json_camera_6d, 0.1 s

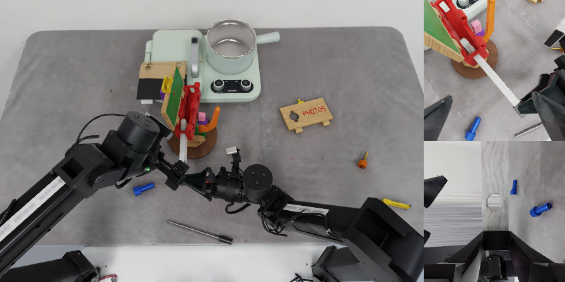R -65 98 754, -96 -15 23, 15 41 90, 28. L -102 30 702, 35 -6 94, 79 56 -25, 91. Camera 873, 0 -42 -91
{"right": {"position": [-0.065, 0.098, 0.754], "rotation": [0.230, -0.899, 0.372, 0.151, 0.411, 0.899], "gripper": 0.028}, "left": {"position": [-0.102, 0.030, 0.702], "rotation": [0.510, -0.824, -0.246, 0.787, 0.563, -0.254], "gripper": 0.091}}

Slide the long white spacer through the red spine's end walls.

{"right": {"position": [-0.066, 0.101, 0.754], "rotation": [0.246, -0.894, 0.374, 0.155, 0.418, 0.895], "gripper": 0.023}, "left": {"position": [-0.102, 0.030, 0.702], "rotation": [0.510, -0.824, -0.247, 0.786, 0.563, -0.254], "gripper": 0.091}}
